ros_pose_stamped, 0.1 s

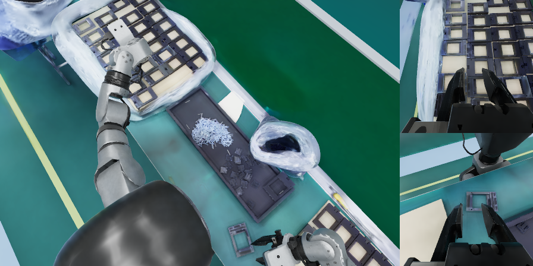R 149 -181 54, -67 24 -70, 34 94 -1, 34. L 201 535 98, -3 70 -71, 100 2 -1, 32. Camera 107 16 663, 19 25 -95, 80 -61 0
right_pose: {position: {x: 0.1485, y: -0.1814, z: 0.0543}, orientation: {x: -0.160, y: -0.909, z: -0.064, w: 0.381}}
right_gripper: {position: 0.0337}
left_pose: {position: {x: 0.2012, y: 0.5350, z: 0.0980}, orientation: {x: -0.649, y: -0.659, z: -0.261, w: 0.276}}
left_gripper: {position: 0.0315}

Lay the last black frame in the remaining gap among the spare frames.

right_pose: {position: {x: 0.1486, y: -0.1814, z: 0.0544}, orientation: {x: -0.160, y: -0.909, z: -0.064, w: 0.380}}
right_gripper: {position: 0.0347}
left_pose: {position: {x: 0.2017, y: 0.5347, z: 0.0990}, orientation: {x: -0.648, y: -0.659, z: -0.263, w: 0.276}}
left_gripper: {position: 0.0310}
